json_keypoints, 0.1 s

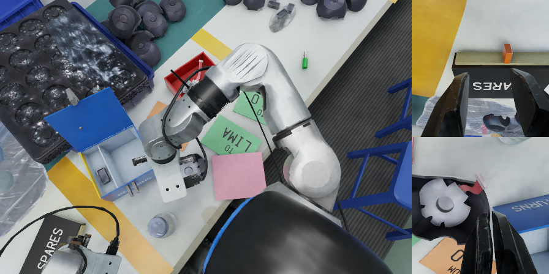R 232 -24 101, -9 19 -98, 60 80 10, 2. L 299 222 70, 32 10 -94, -32 95 -1, 34. Camera 102 10 690, 18 -25 -95, -82 -57 0
{"right": {"points": [243.2, -46.7, 218.0, 225.6, -33.2, 99.6, 238.9, -15.4, 101.7]}, "left": {"points": [260.8, 209.4, 183.1, 290.5, 247.1, 69.9, 307.9, 196.2, 70.3]}}

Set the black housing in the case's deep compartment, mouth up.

{"right": {"points": [244.2, -46.7, 236.7, 226.4, -31.3, 118.6, 238.4, -15.4, 120.5]}, "left": {"points": [261.1, 209.5, 183.3, 290.7, 247.3, 70.1, 308.1, 196.2, 70.5]}}
